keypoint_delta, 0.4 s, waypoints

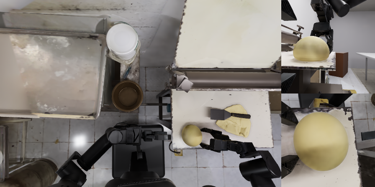R 377 921 -161, -41 91 5, 13 1 99, 65. L 193 885 -146, 100 0 0, 0 100 -1, 103. Camera 931, 2 99 11, 100 -2 0

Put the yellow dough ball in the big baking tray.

R487499506498498504493497496 L500500500
